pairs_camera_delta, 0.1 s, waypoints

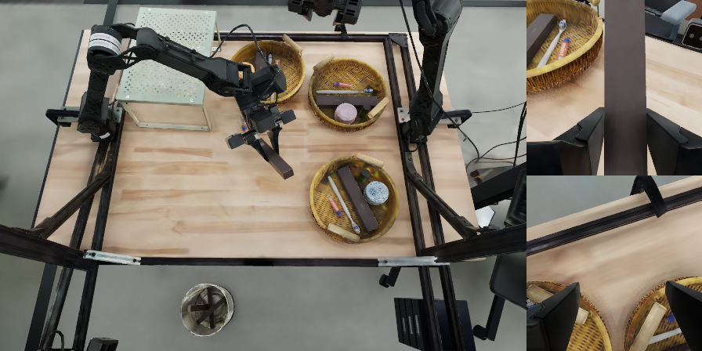R 168 -442 889, 12 2 99, 95 28 -13, 63. L 21 -53 825, 40 88 25, -88 45 -18, 27. Camera 854, 0 -34 -94

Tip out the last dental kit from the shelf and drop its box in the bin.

R: position x=+0 y=+0 z=+0 rotation rx=-0.1 ry=-0.2 rz=-0.9 grip=+1 | L: position x=+7 y=+10 z=-6 rotation rx=+0.8 ry=-0.6 rz=+0.0 grip=-5
